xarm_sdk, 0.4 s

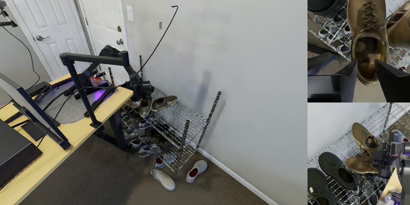R 207 -348 -143, 25 0 -97, 34 -94 9, 27. Camera -517 -847 610, 66 35 -67, 46 -89 0
arm.set_servo_cartesian([207.3, -348.4, -142.7, 174.9, -13.8, 21.1])
arm.set_gripper_position(263)

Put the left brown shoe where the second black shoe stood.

arm.set_servo_cartesian([219.1, -404.3, -180.4, 173.8, -19.5, 11.9])
arm.set_gripper_position(271)
